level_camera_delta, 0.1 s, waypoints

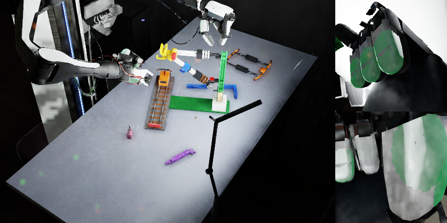R -111 986 1194, 22 97 9, 35 1 -94, 12, tips 34 91 71, 35 53 75, 22 75 8, 38 73 -4, 53 71 -16. L 178 819 1198, -11 56 -82, 92 -27 -30, 23, tips 27 -98 78, 26 -48 80, 19 -74 16, 36 -73 4, 52 -73 -7. Camera 1044, 0 70 71, 100 0 0

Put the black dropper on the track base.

R500514513500495498489t500500500i500500500 L500501500500500500505t500501500i500499500
